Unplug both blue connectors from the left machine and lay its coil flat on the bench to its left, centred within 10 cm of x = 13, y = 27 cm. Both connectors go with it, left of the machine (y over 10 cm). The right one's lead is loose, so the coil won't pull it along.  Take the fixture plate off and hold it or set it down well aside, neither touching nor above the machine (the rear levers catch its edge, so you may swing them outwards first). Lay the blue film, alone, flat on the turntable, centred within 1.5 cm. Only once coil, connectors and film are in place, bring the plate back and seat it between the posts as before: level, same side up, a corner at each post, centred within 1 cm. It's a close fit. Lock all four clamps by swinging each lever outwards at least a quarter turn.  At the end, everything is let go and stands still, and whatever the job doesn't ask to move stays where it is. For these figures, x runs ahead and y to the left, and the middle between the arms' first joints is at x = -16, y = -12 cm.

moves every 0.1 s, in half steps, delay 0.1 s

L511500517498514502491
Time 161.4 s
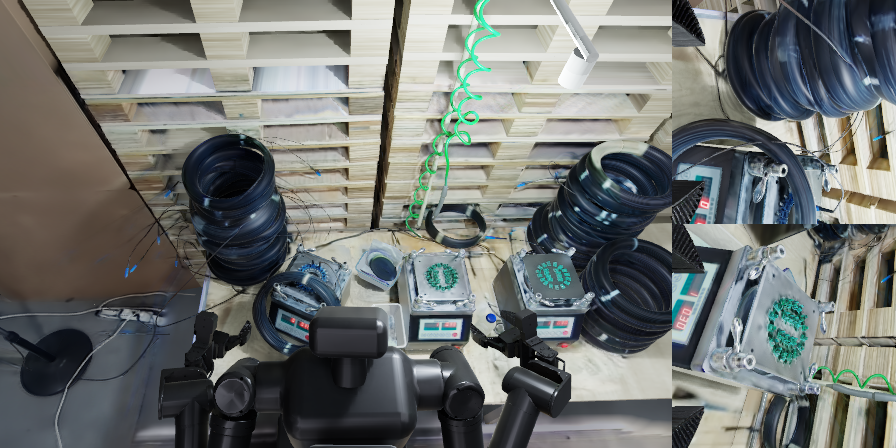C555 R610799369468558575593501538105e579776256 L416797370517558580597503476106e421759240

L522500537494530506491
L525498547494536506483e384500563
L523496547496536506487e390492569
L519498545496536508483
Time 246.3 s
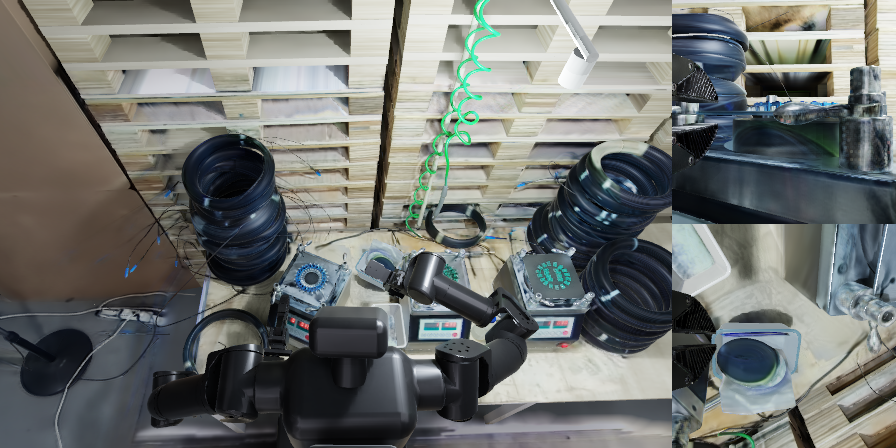C555 R542818410490585551547458578009e608758341 L453814392508501600500600499018e390771302

R499524512498502492500
R497528510496502492500
R498520506496500494500
R502518508498502494500
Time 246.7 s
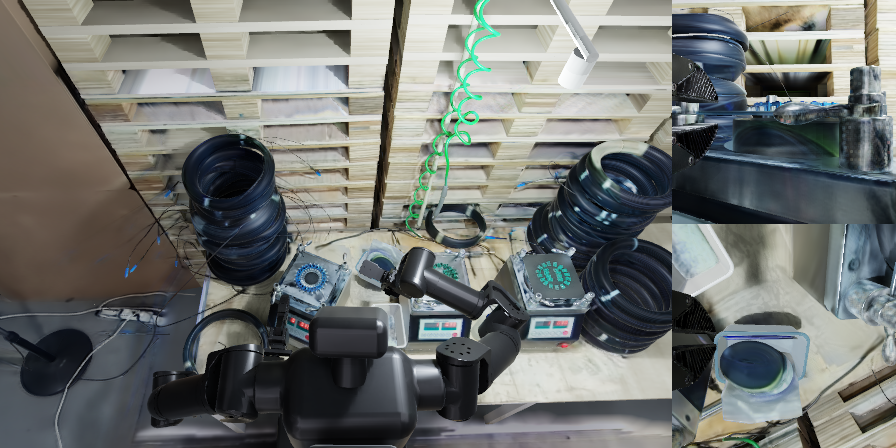C555 R541823412495587549545458579009e604758346 L453814392508501600500600499018e390771302

R507524510498504492500e487488521
R504528508496504492500e485486525
R509526511496504492500
R505526512496504492500
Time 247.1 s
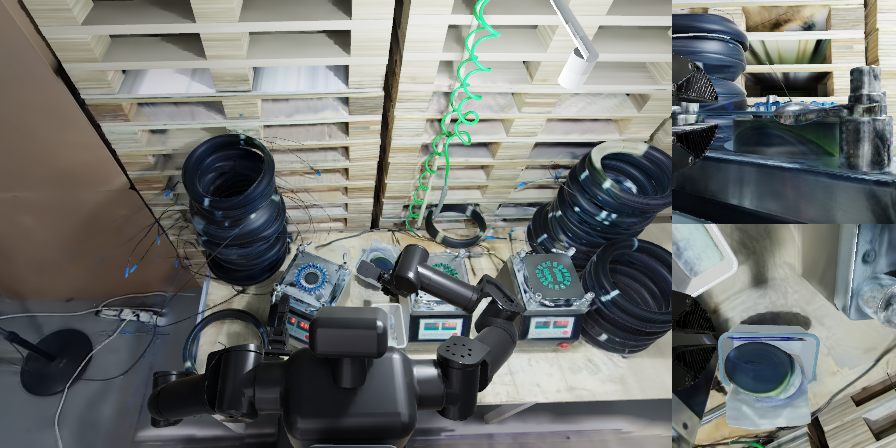C555 R542828414501588547545458579009e602756350 L453814392508501600500600499018e390771302

R505526510496504492500
R504524508498502492500e485486521
R506520506498502494500e493478520
R509516509498502494500
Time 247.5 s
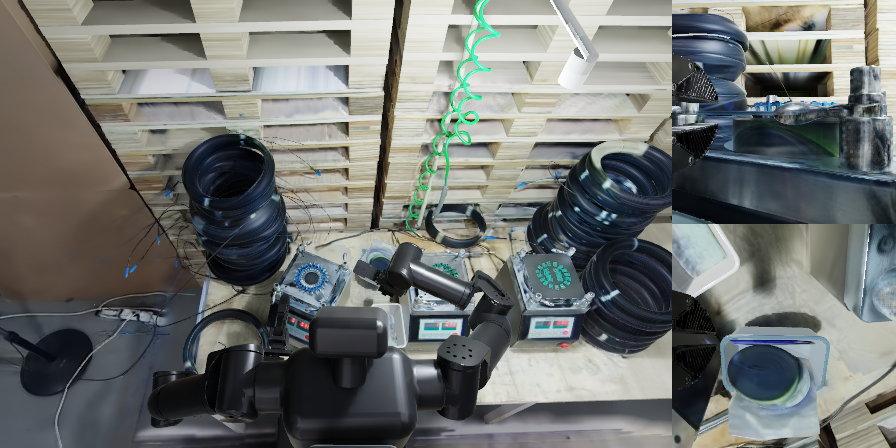C555 R543834415506590544544458579009e598756353 L453814392508501600500600499018e390771302

R507516510498502494500
R502518506498502494500
R504516506e489482519
R504514506498502496500e493474520
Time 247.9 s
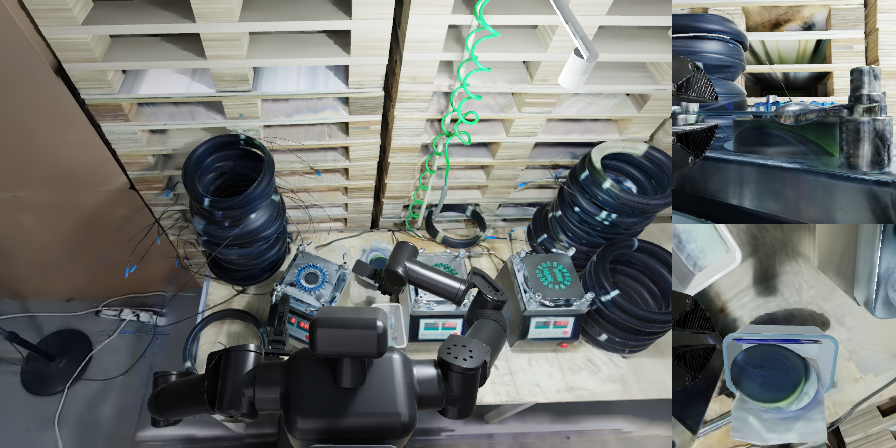C555 R543838416509590542544459579009e595754356 L453814392508501600500600499018e390771302

R511510509500504494500
R504510508
R500512502498502498500e491482515
R504512502e491476519
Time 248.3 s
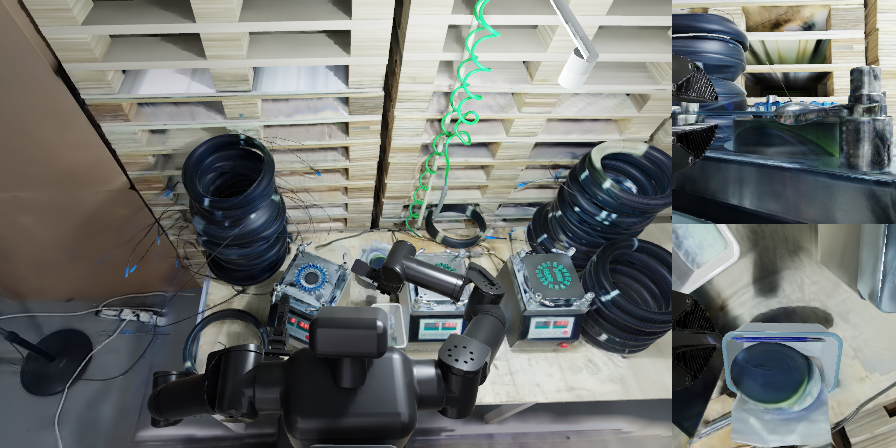C555 R544840416512591540545459579009e594752359 L453814392508501600500600499018e390771302

R507504510500500494500
R504506506
R500508504
R502508504500502498500e493480512
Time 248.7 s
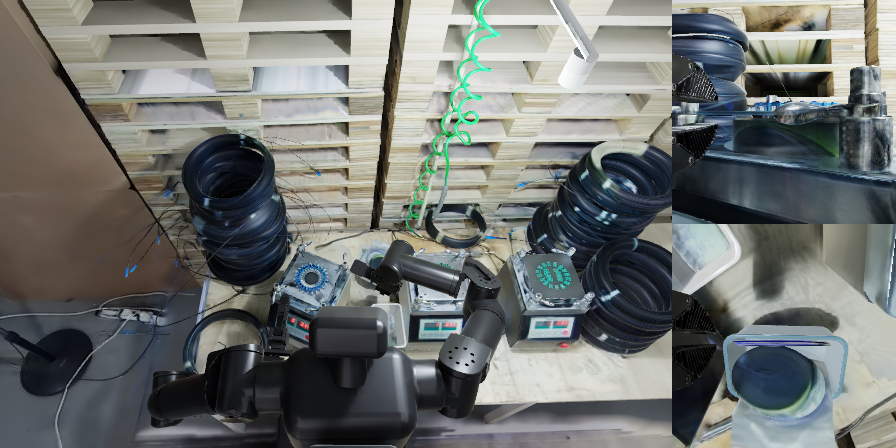C555 R545842418514590540544458579009e592749361 L453814392508501600500600499018e390771302

R502508502e491476517
R506504508500500496500
R506506506
R502506504498502496500
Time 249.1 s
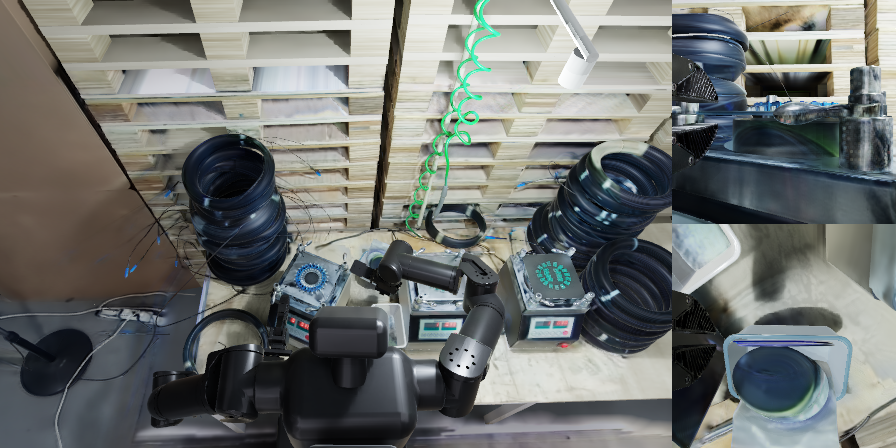C555 R545843418516591539544458579009e591747363 L453814392508501600500600499018e390771302

R502508504
R500508504e491486511
R502506502e495482510
R504500504
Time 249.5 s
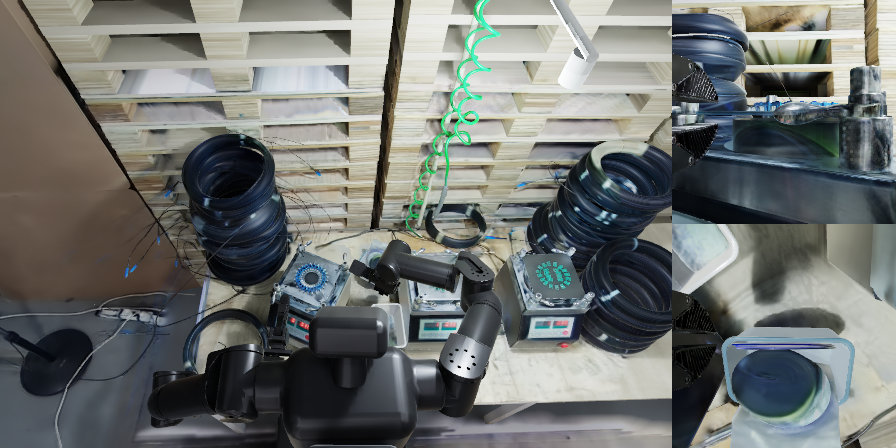C555 R545845418517591538545458579009e589746364 L453814392508501600500600499018e390771302

hold
hold
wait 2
R502510506
R505520512
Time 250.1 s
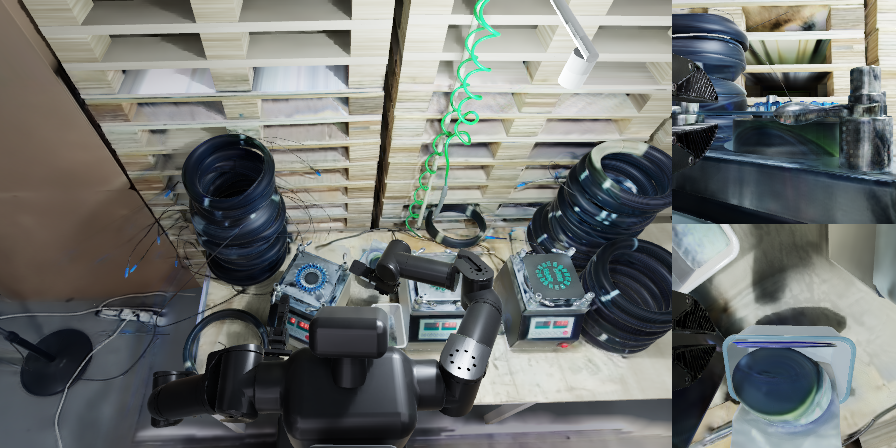C555 R545845419517591539545458579009e589745364 L453814392508501600500600499018e390771302

R507524510
R504522508
R504522506500502500500
R504520504
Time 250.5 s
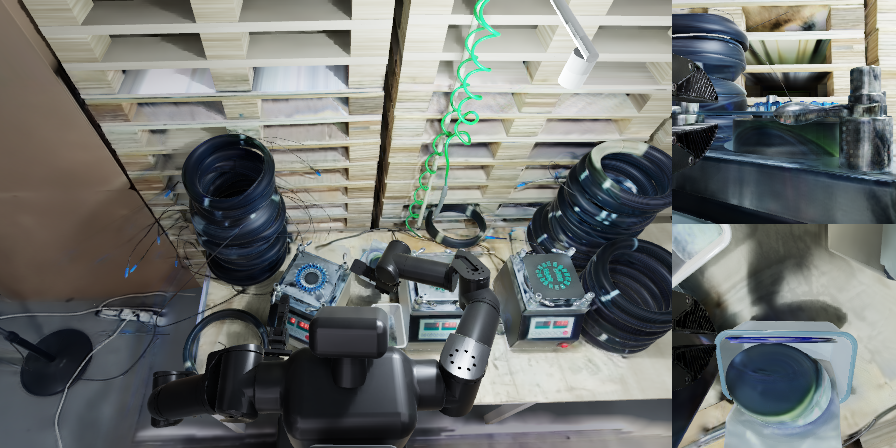C555 R546849422518590539545457578009e587746365 L453814392508501600500600499018e390771302

R504520502
R502518504
R502516504
R502514502
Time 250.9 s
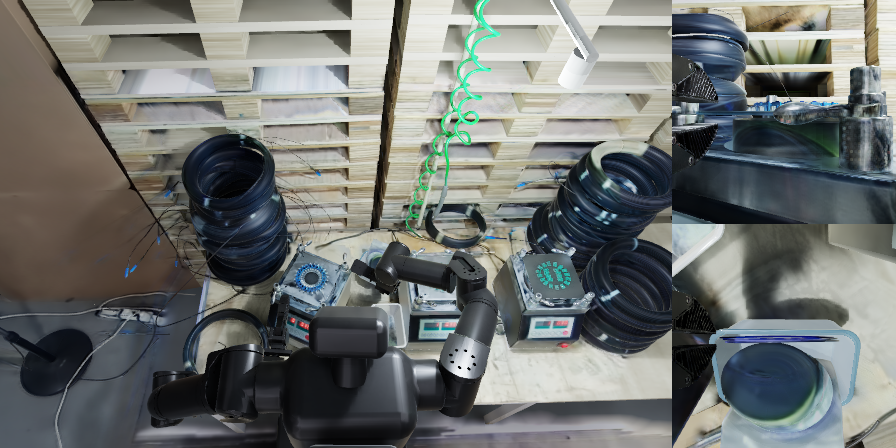C555 R547852423518590539545457578009e586747365 L453814392508501600500600499018e390771302

R502512500500500500500
R502512500
R502512500
R502510500
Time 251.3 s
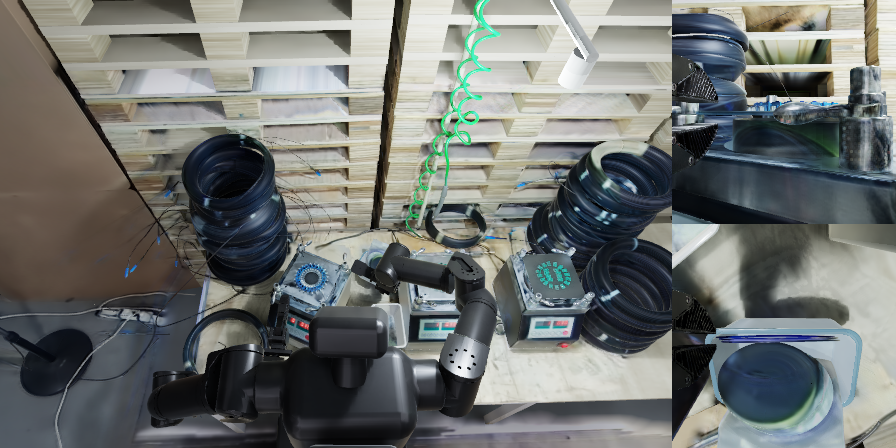C555 R547854424518590540545457578009e586748365 L453814392508501600500600499018e390771302

R502510500
R502510500
R502512500
R500510500
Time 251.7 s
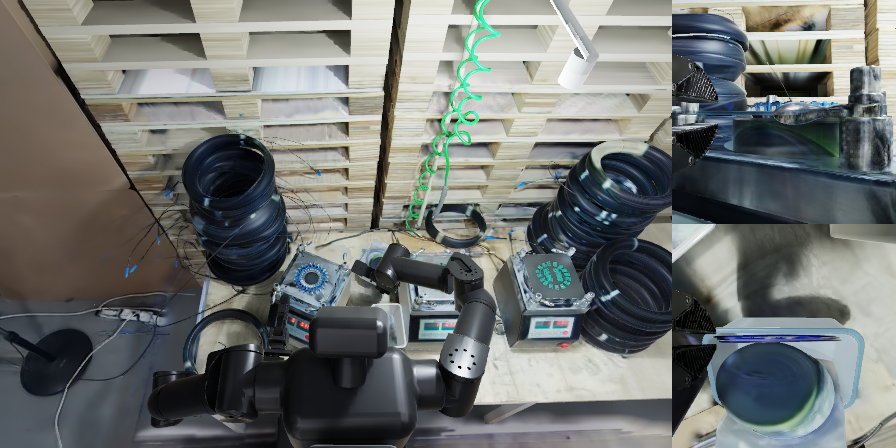C555 R548856425518590540545457578009e585748365 L453814392508501600500600499018e390771302

R500510498
R500508496
R500510496
R500510500
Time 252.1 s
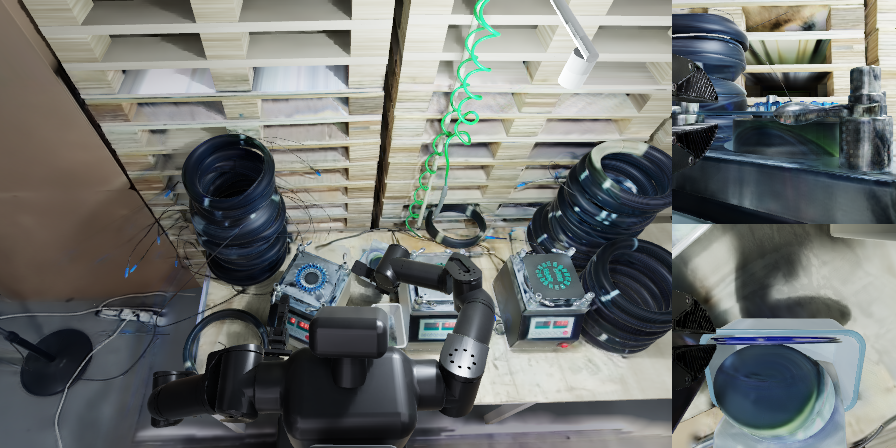C555 R548857425518590540545457578009e584749365 L453814392508501600500600499018e390771302

R500510500
R500508500
R500506498
R500504498
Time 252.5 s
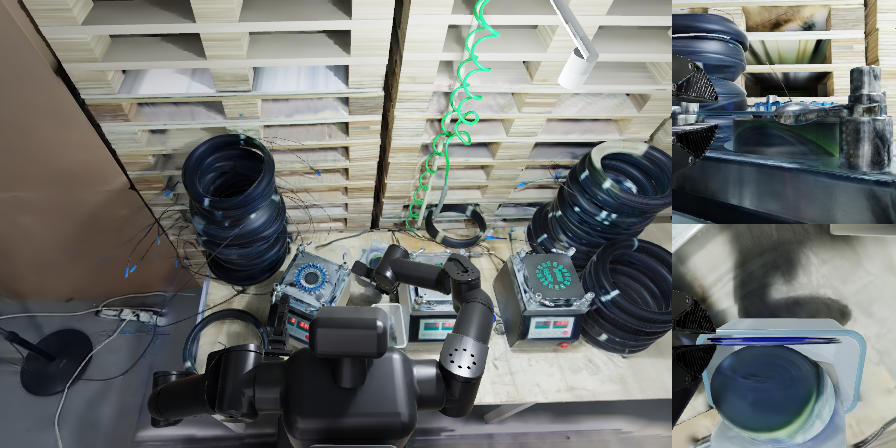C555 R548858426518590540545457578009e584749365 L453814392508501600500600499018e390771302

R500502496
R500502496
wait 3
R500496496
R500492494
R500496498
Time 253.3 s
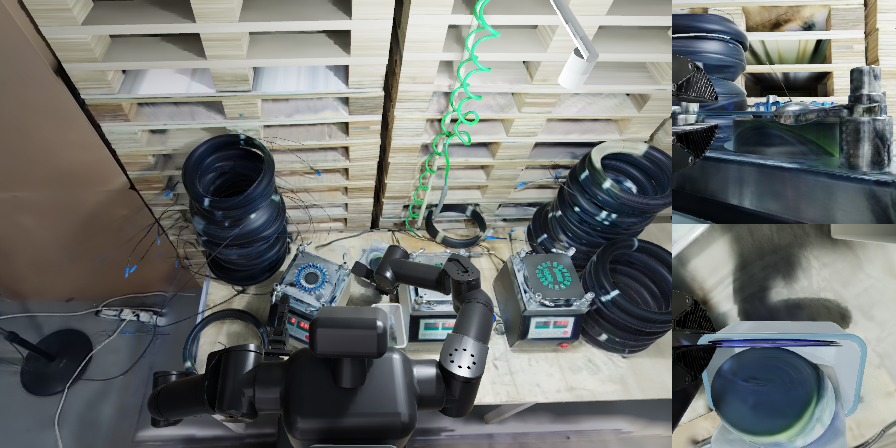C555 R547858424518590539545457578009e584749365 L453814392508501600500600499018e390771302

R500502504
R500504506
R500504504
hold
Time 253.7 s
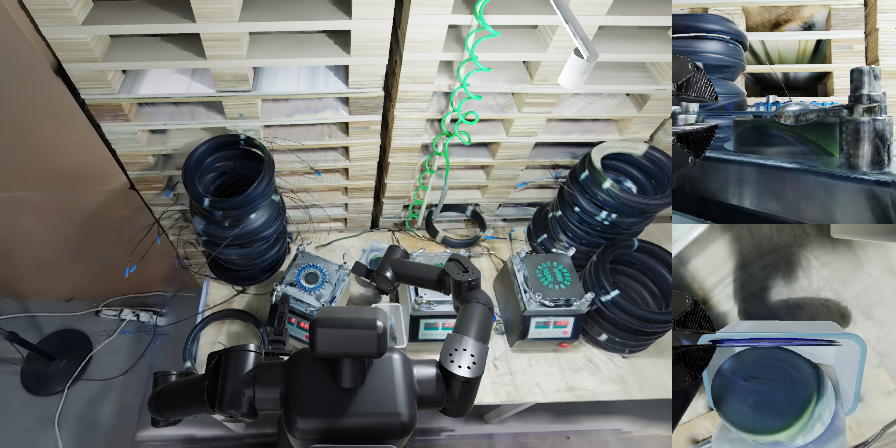C555 R547858425518590539545457578009e584749365 L453814392508501600500600499018e390771302

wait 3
R500496498
R500490494
R498492494
R498496498
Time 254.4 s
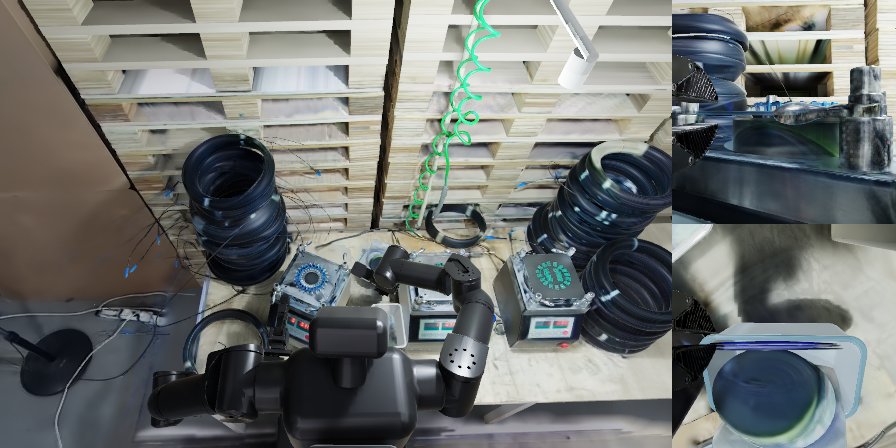C555 R547858424518590539545457578009e584749365 L453814392508501600500600499018e390771302

hold
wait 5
R500502502
R500504502
R502506504
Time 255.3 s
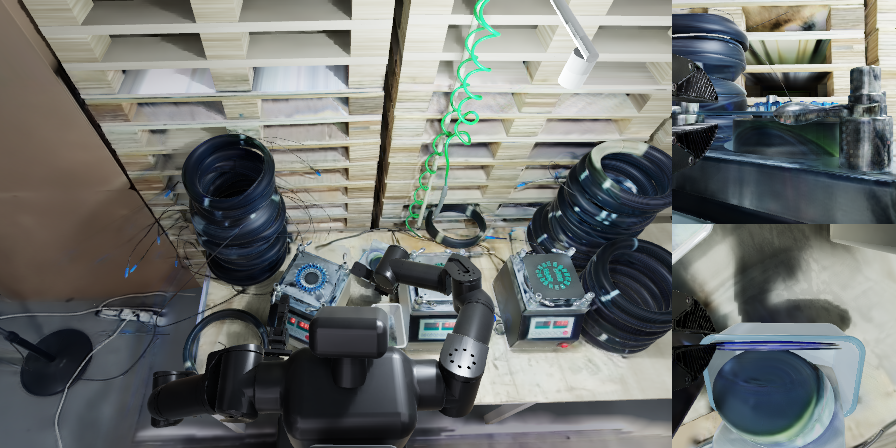C555 R547857424518590539545457578009e584749365 L453814392508501600500600499018e390771302

R500508504
R500506502
R500504498
hold
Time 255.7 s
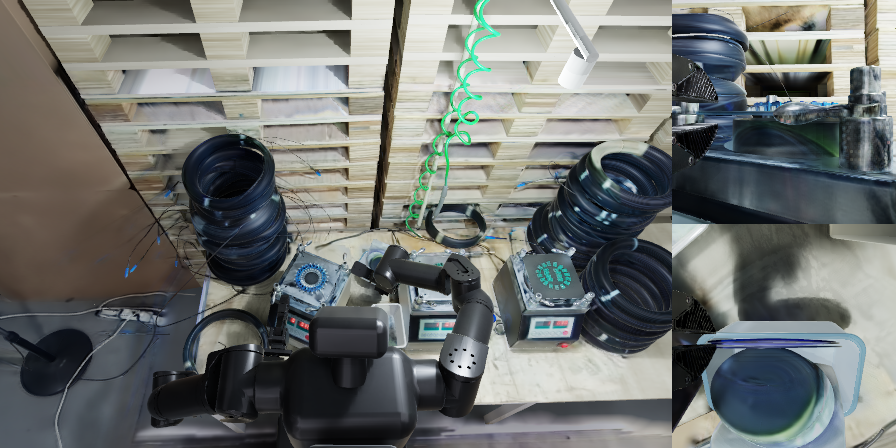C555 R547858425518590539545457578009e584749365 L453814392508501600500600499018e390771302

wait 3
R502500504500500500491
R502498506502500500491
R502498504
hold
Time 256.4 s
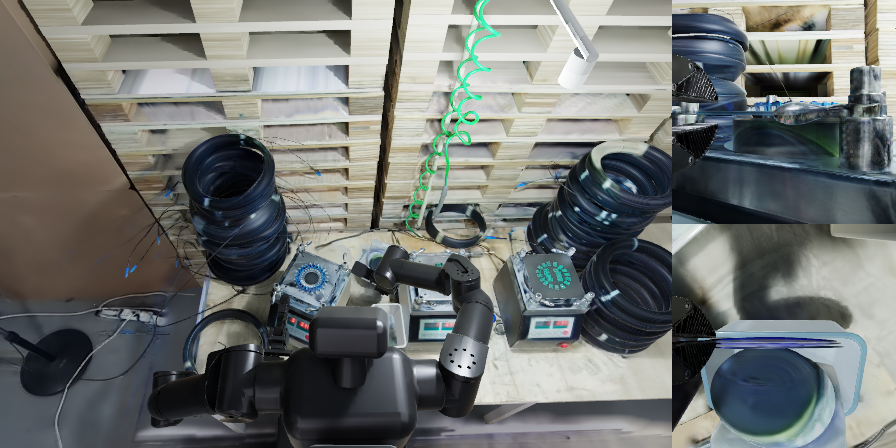C555 R547858425518590540545457578001e584749365 L453814392508501600500600499018e390771302

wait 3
R498488496
R496478492
R493472490
R492470493
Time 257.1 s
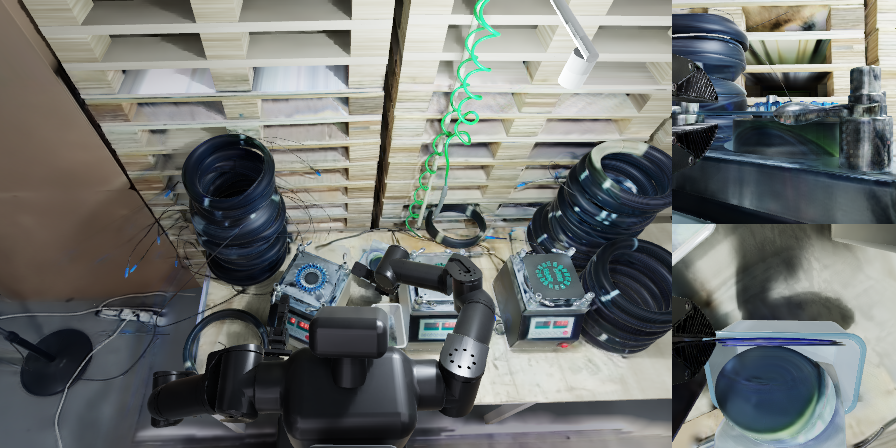C555 R547856424518590540545457578001e585749365 L453814392508501600500600499018e390771302

R494472492
R494470492
R493470490
R492470493
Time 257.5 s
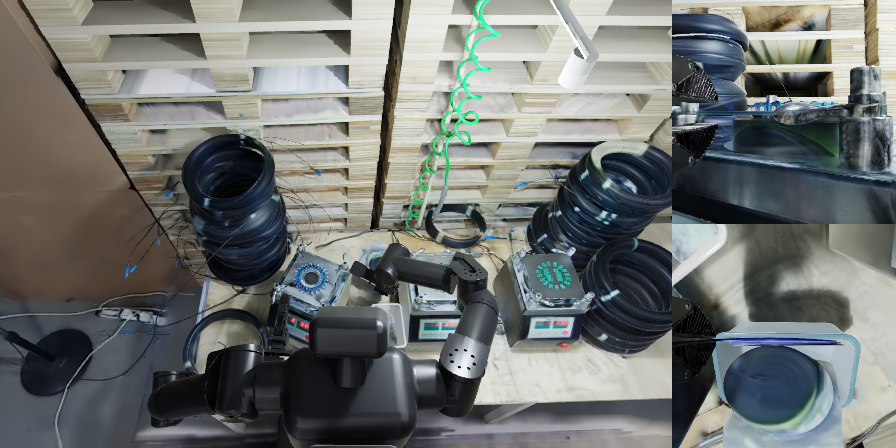C555 R546850421518590540545457578001e587747364 L453814392508501600500600499018e390771302

R494482496
R496482496
R498476492
R494470492
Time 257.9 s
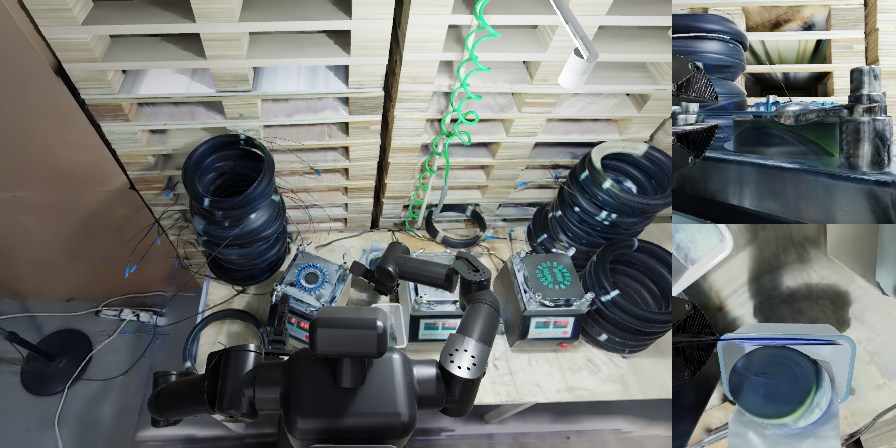C555 R545847419518590540545457578001e588746364 L453814392508501600500600499018e390771302

R494470492
R494470492
R496470492
R494470492502498502499e510474503
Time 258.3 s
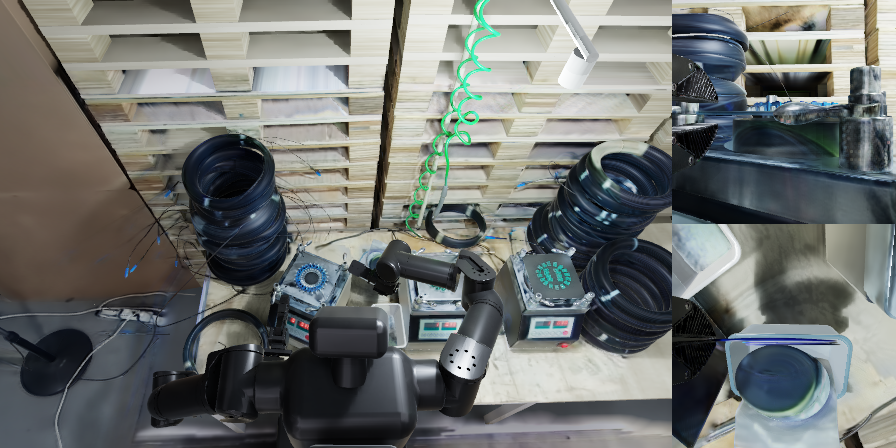C555 R544840417518590540545457578001e590744364 L453814392508501600500600499018e390771302

R494472492e510472505
R500480498
R498482496
R498476492
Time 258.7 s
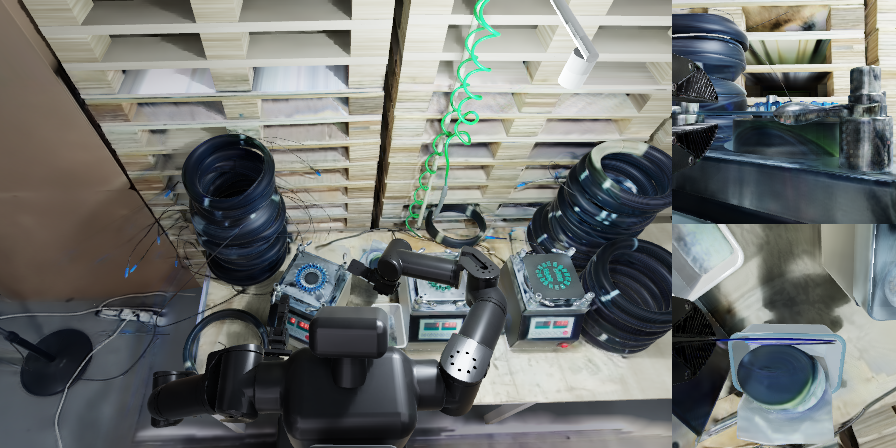C555 R543836415517590540545457578001e592741365 L453814392508501600500600499018e390771302

R494472492
R494470494
R494470492e502470508
R494470492e502466508
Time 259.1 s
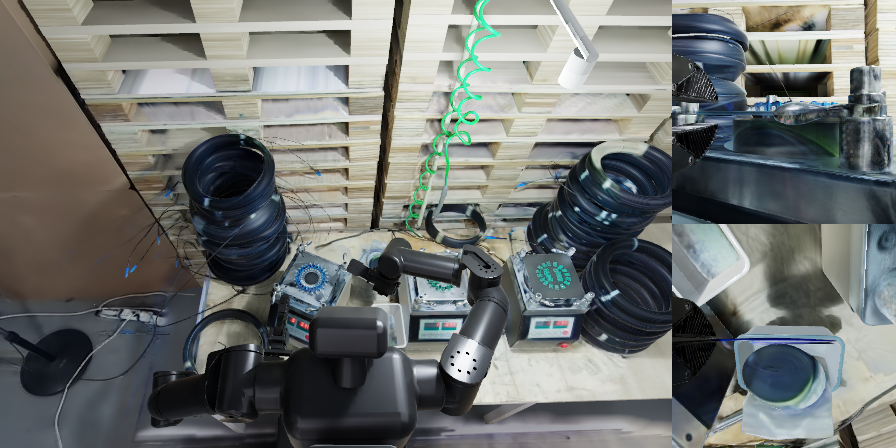C555 R542831412516590540545457578001e592738365 L453814392508501600500600499018e390771302

R498470494
R496472492
R496482496
R498492502
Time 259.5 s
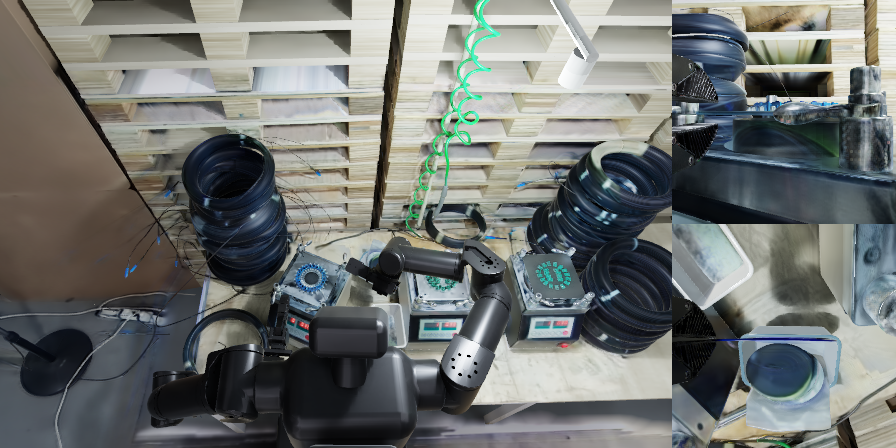C555 R541826411517590540545457578001e593734366 L453814392508501600500600499018e390771302

hold
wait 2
L503500516
L504500530
L504500532
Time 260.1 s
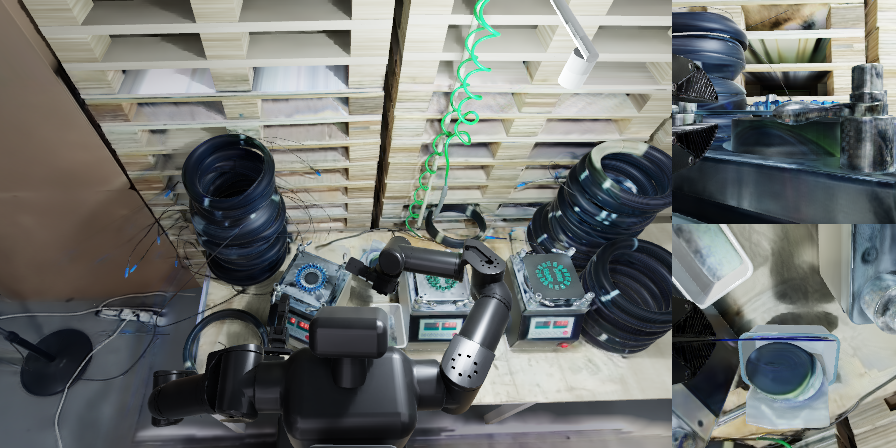C555 R541826411517590541545456578001e593734366 L453814394508501600500600499018e390771303

L502500528
L501500520
L501500516
L501502514
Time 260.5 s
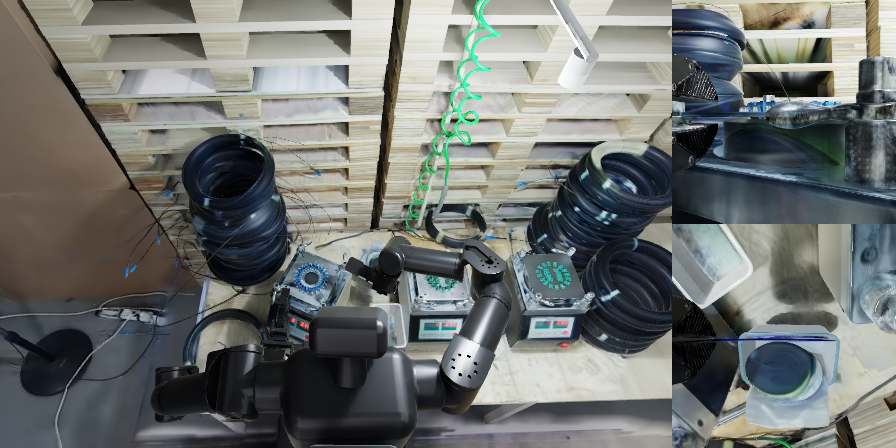C555 R541826411517590541545456578001e593734366 L454814399508501600500600499018e391772305

L501502514
L501502512
L501502512
L501502512
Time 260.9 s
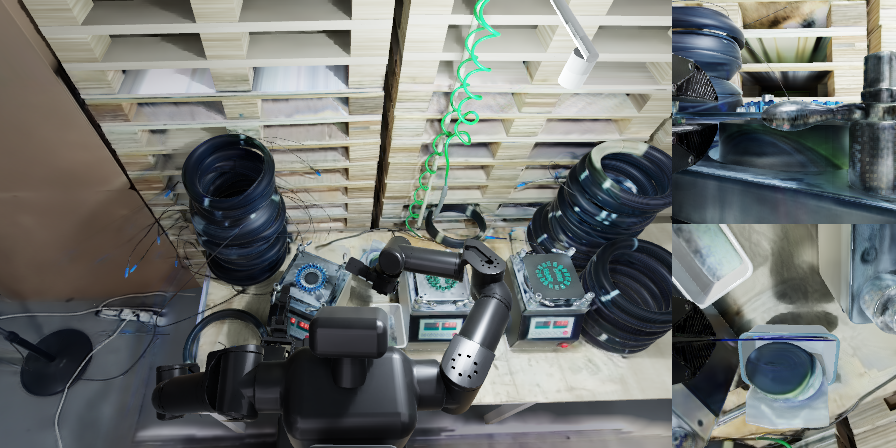C555 R541826411517590541545456578001e593734366 L454814402508501600500600499018e391772306

L500502508
L502502502500500498482
L502502502500500498482
L502498502502500500490
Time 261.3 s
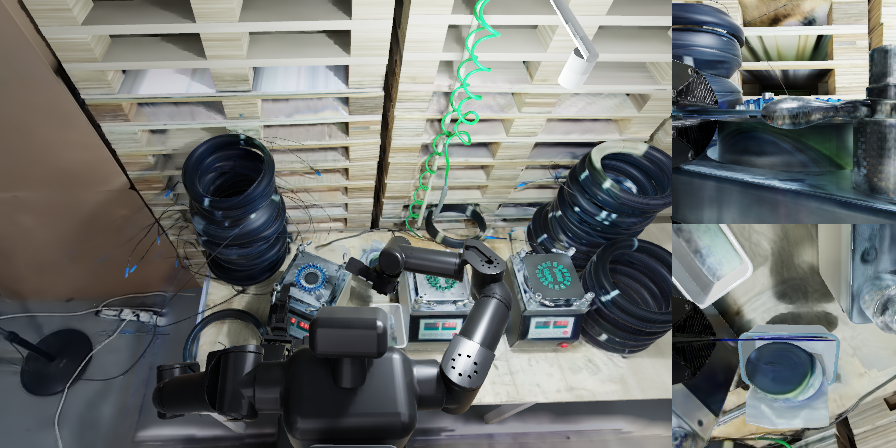C555 R541826411517590541545456578001e593734366 L453814403508501600500600499007e391772307

hold
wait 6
L504498500
L506498500
L506488500504500506497
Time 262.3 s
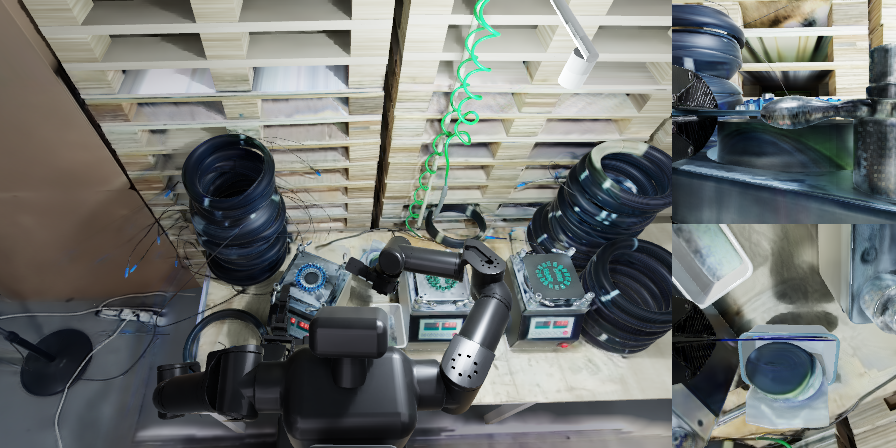C555 R541826411517590541545456578001e593734366 L453814403507501600499600500004e392772307

L506480500507500514497
L508470498509500519496
L508468498509502519496
L508466498509502519496
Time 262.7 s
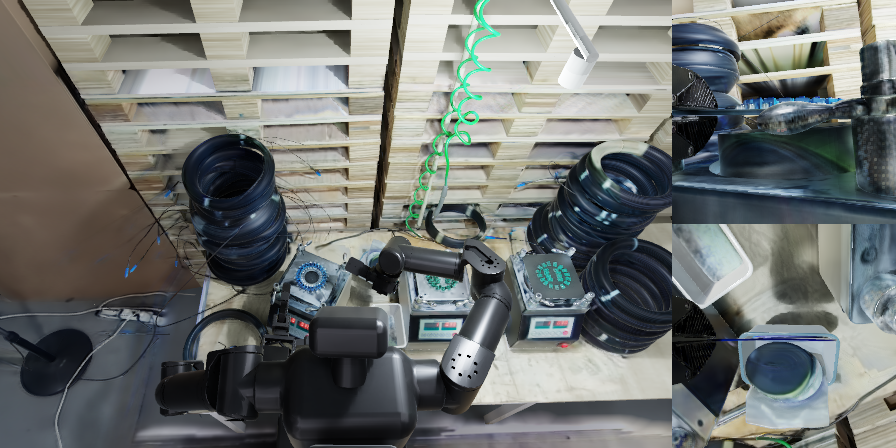C555 R541826411517590541545456578001e593734366 L454810403507497600489599504004e392773309

L508462498511502521497
L504470500509502513497e502502500
L498480502504502506497e497502484
L492484502
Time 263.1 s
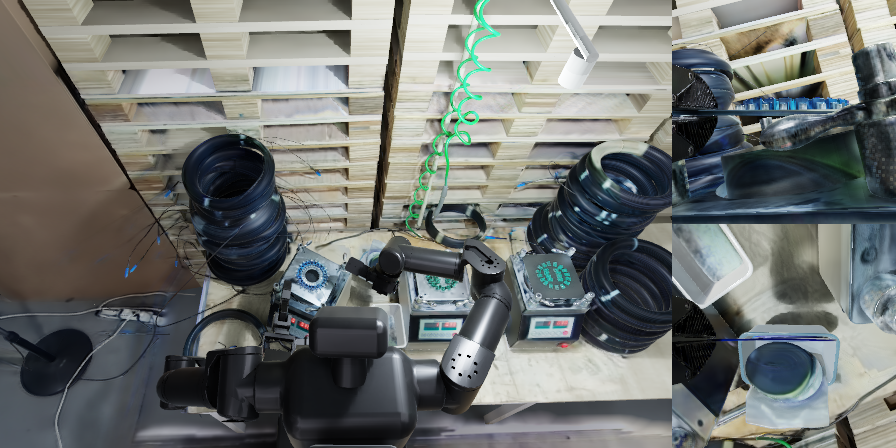C555 R541826411517590541545456578001e593734366 L455806403509494599477597508004e392772312

L490482503504500502497
L481458509504498500497
L473434514504498496497
L455428513508500494497e458456473
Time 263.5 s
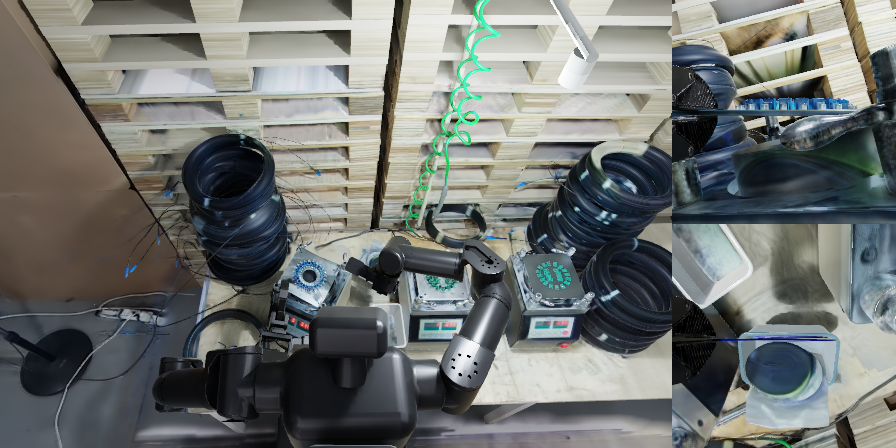C555 R541826411517590541545456578001e593734366 L452803403509497600478597504004e388768309

L430440510508498494497e449444459
L424458505504496496497
L440468496504500492497
L437470492505502488497
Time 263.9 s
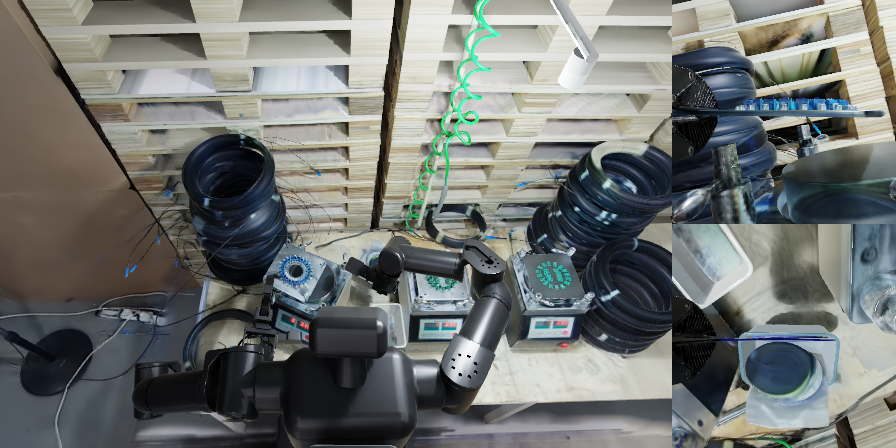C555 R541826411517590541545456578001e593734366 L439798403508498600483599504004e380757304

L437474492504500492497
L439474492504500494497
L439476490504502492497
L441478494504500494497
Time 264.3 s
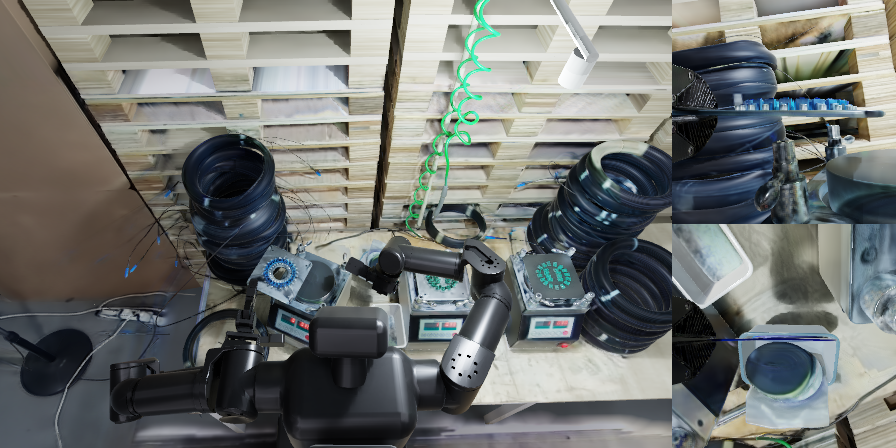C555 R541826411517590541545456578001e593734366 L424798400507500600490599501004e374744302

L441480494504500496497
L437484492504502494497
L438486494
L440486496506502498497
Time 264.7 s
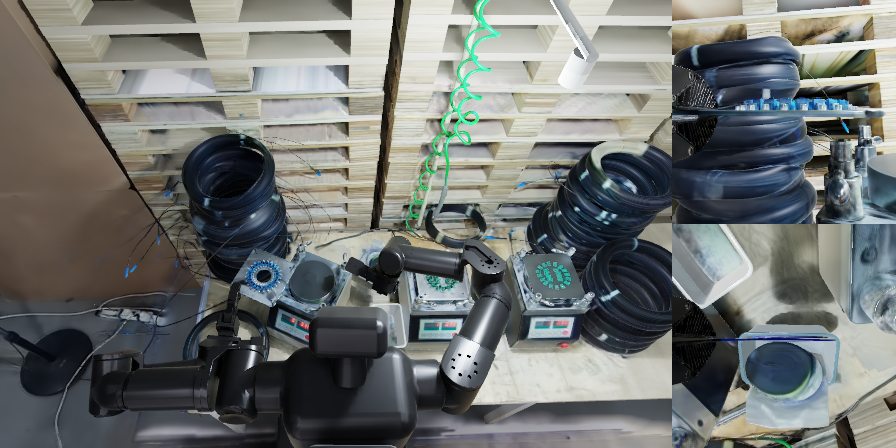C555 R541826411517590541545456578001e593734366 L413798397507501600494600499004e370732303

L438488494
L439492492502500500497
L439496490500500498497
L439492492
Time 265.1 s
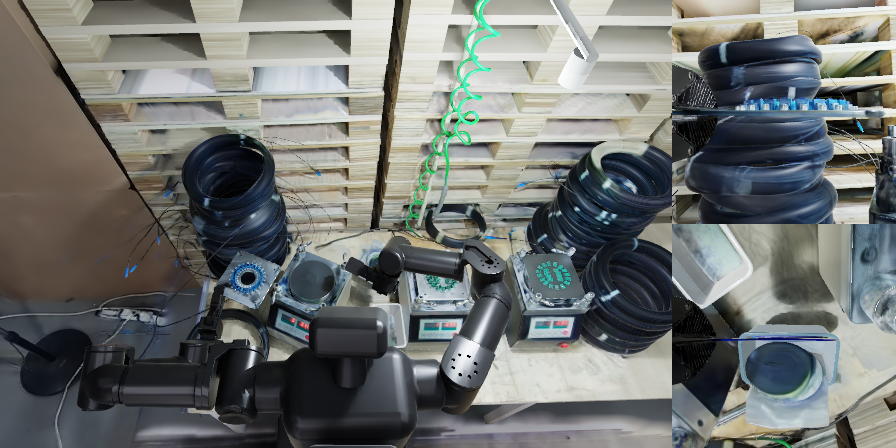C555 R541826411517590541545456578001e593734366 L399799395507502600498600498004e369722304

L440492494504502500497
L464492496
L472492498
L472492496504500498497
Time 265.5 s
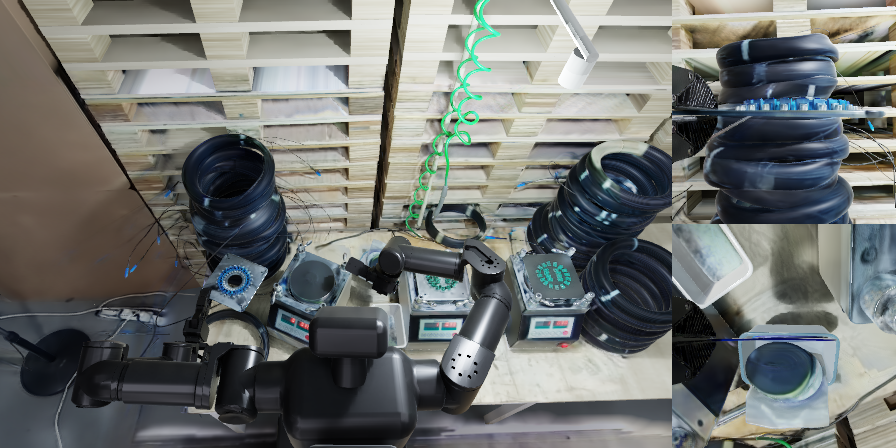C555 R541826411517590541545456578001e593734366 L390800393507502600499600498004e369718305

L468490496e501486512
L476490499e501488510
L484488503
L486486503504502500497
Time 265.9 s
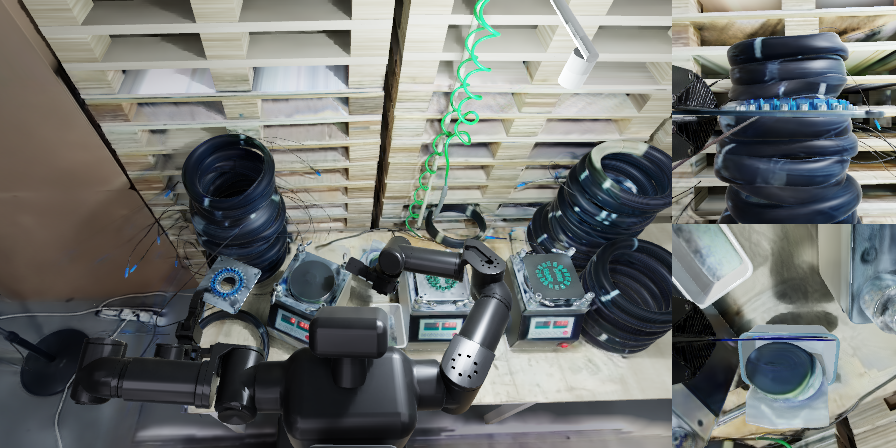C555 R541826411517590541545456578001e593734366 L385801392506502600499600498004e370717306

L488486503
L488488503
L490490501
L490488501
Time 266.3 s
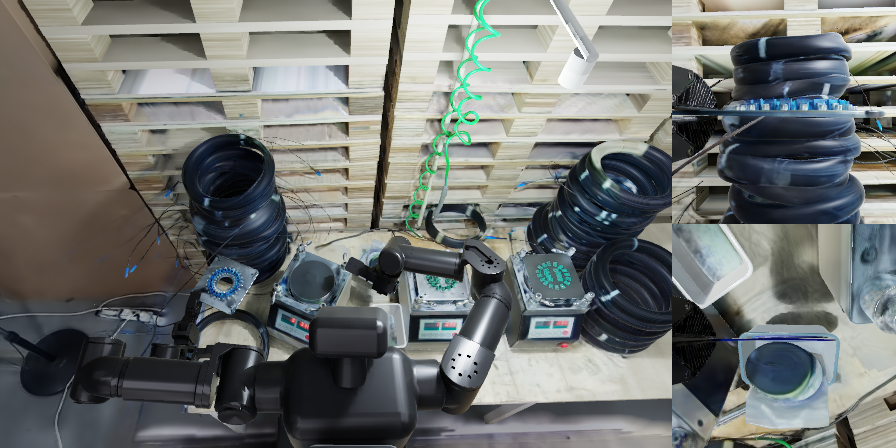C555 R541826411517590541545456578001e593734366 L382801391507502600499600498004e370717306

L490488501504502498497
L494488502
L498488504
L500488504
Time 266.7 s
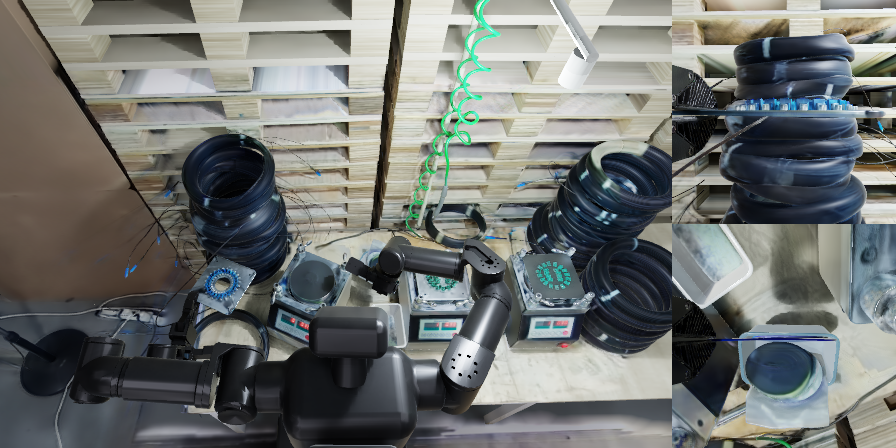C555 R541826411517590541545456578001e593734366 L381801391507502600500600498004e370716306

L500488504
L500488504
L500490504
L500492504
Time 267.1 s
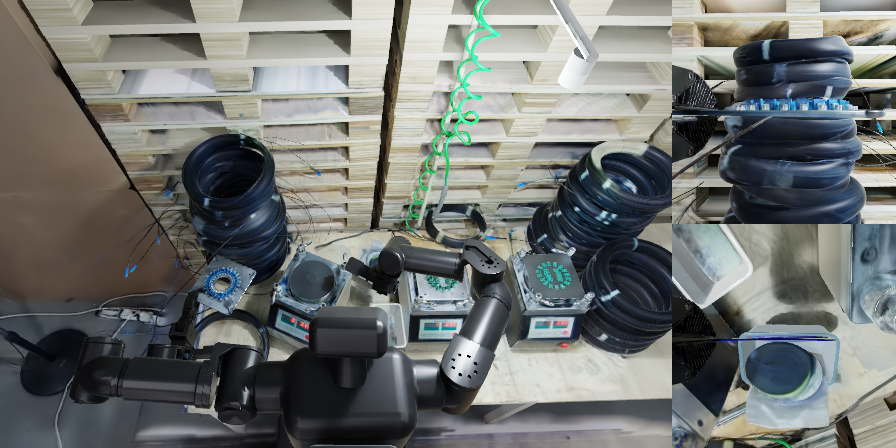C555 R541826411517590541545456578001e593734366 L381800391508501600500600499004e370716306

L500494504
L500496502
L500496502
hold
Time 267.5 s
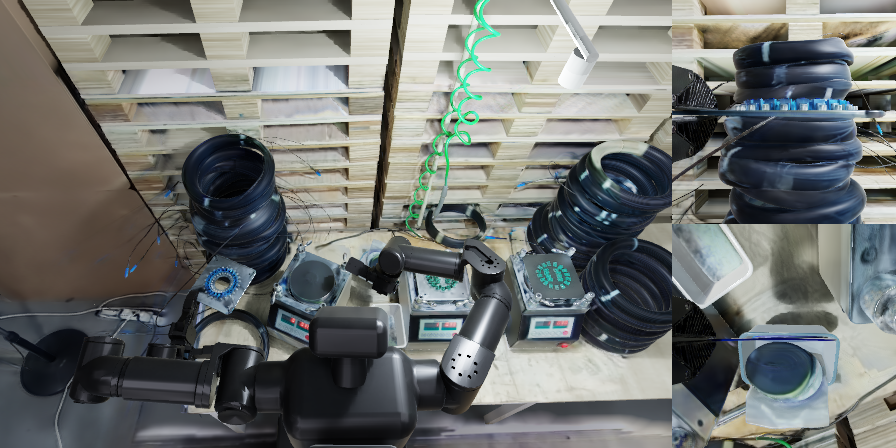C555 R541826411517590541545456578001e593734366 L381800391508501600500600499004e370716306

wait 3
R502488504504498500499
R502478508506494500499
R505472510508492500499
R502470508508490500499
R502470508508490498499e510472499
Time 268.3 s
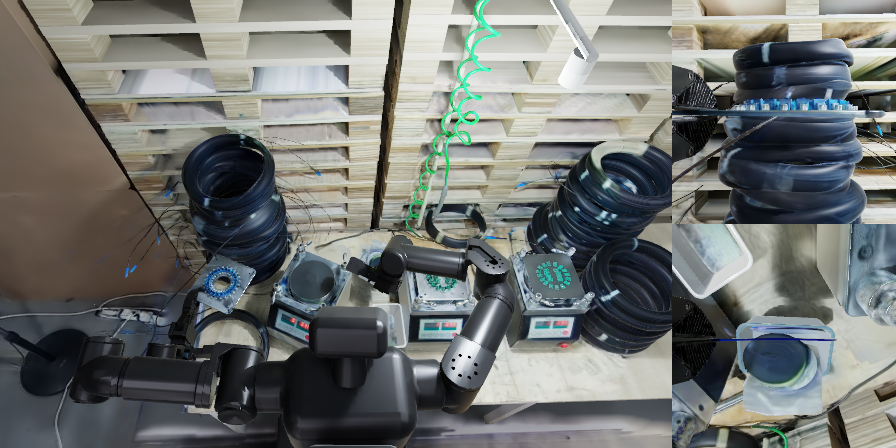C555 R542821413515588546540452578001e595731365 L381799392508501600500600499004e370716306

R503472510508492498499e508470500
R504480508506494500499
R502482506508494500499
R500476506510492497499
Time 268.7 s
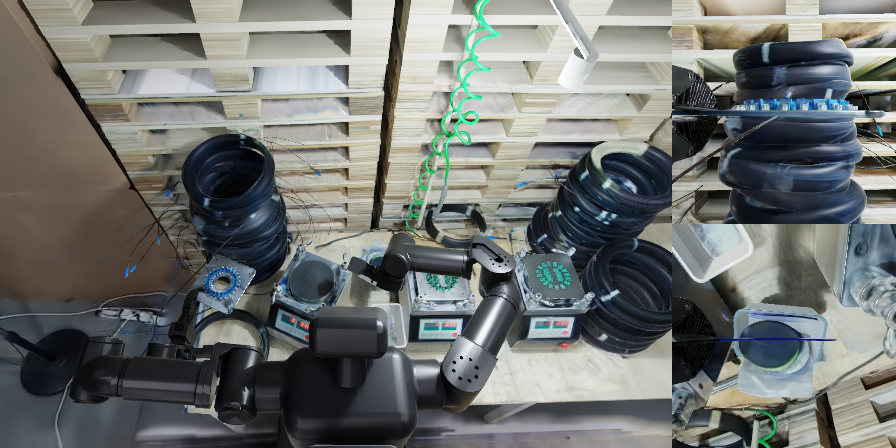C555 R542816414513585551536448577001e597727365 L381799392508501600500600499004e370716306

R500472506510490497499
R502470508510488499499e514472495
R500472508510488499499e514470495
R500470508512488497499
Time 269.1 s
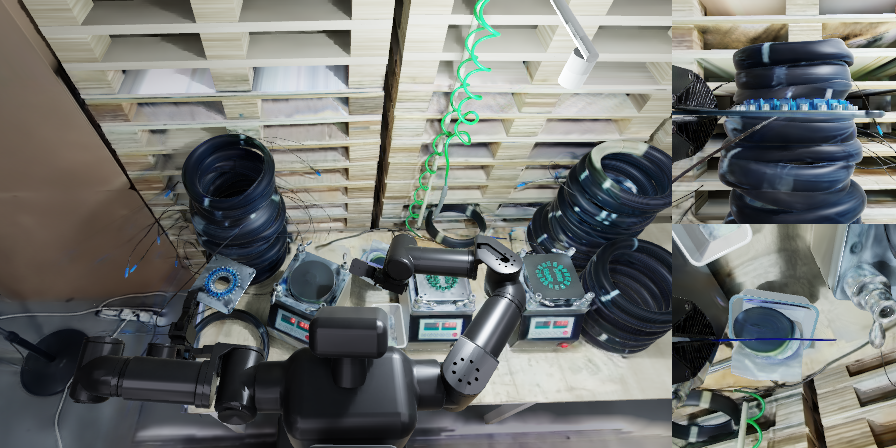C555 R542811416510581557530442576001e599725364 L381799392508501600500600499004e370716306

R496472506514486497499
R496474504514486497499
R496478500510488497499
R492478500512486497499
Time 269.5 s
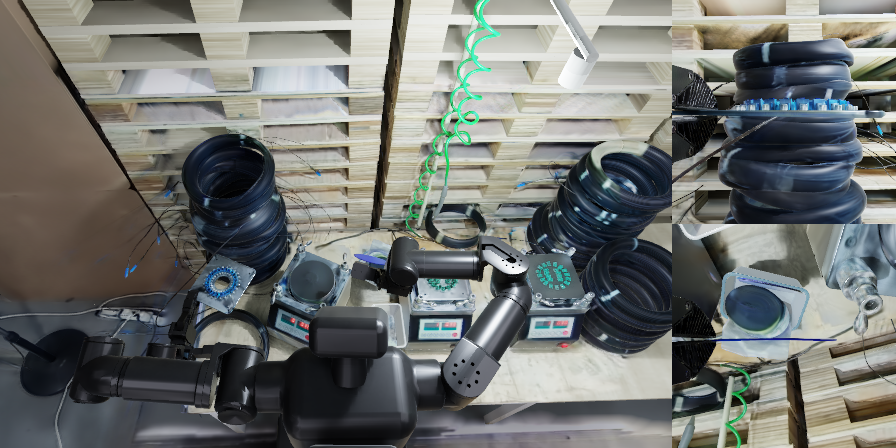C555 R541804418505575566521434572001e602721362 L381799392508501600500600499004e370716306

R488476503516482497499e512482493
R488480499516482497499e512480493
R486480499518482497499
R482482497518480497499
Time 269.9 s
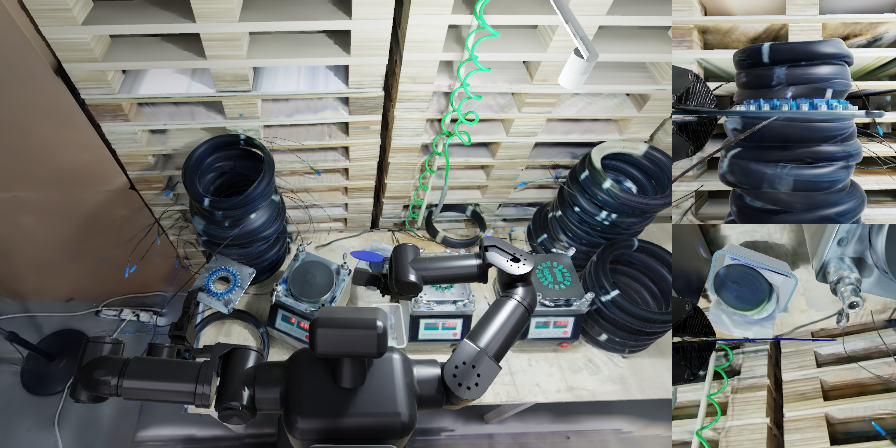C555 R538799419498565576511425565001e604719361 L381799392508501600500600499004e370716306

R484488495514484497499
R482492493514484497499
R476490495518482497499
R479496491514484497499
